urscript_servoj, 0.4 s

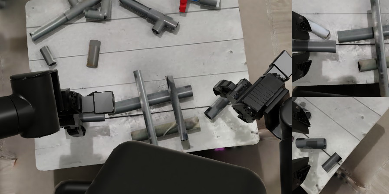R joints -1 -4 -3 -80 -79 48 -59, 334 -183 77, 11 11 -99, -68 -72 -16, 49. L joints -47 45 -98 -95 22 46 -20, 286 202 78, 1 -12 -99, -99 -11 1, 26. Camera 119 29 1308, 18 0 -98, 2 -100 0
servoj([-0.0171, -0.0742, -0.0499, -1.3944, -1.3741, 0.8411, -1.0289]) # right
rq_move(103) # right
servoj([-0.8180, 0.7822, -1.7024, -1.6594, 0.3802, 0.8056, -0.3523]) # left
rq_move(176) # left

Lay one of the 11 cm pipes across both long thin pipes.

rq_move(99) # right
servoj([-0.7802, 0.5056, -1.5381, -1.5854, 0.4309, 1.0629, -0.3180]) # left
rq_move(207) # left
